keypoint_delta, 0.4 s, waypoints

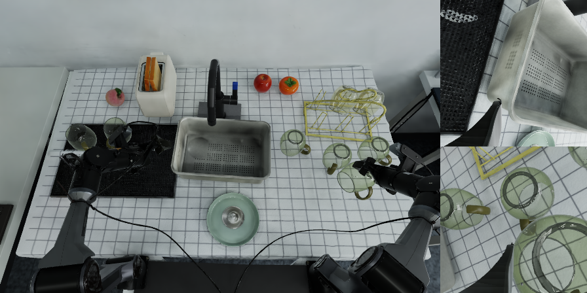R 436 764 267, -15 84 52, 83 39 -40, 83. L -213 733 324, 50 75 43, 73 -63 25, 99. Camera 937, -2 91 42, 100 2 0

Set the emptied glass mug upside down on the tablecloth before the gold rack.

R582547500545519485496458554 L421528533461547513404478546
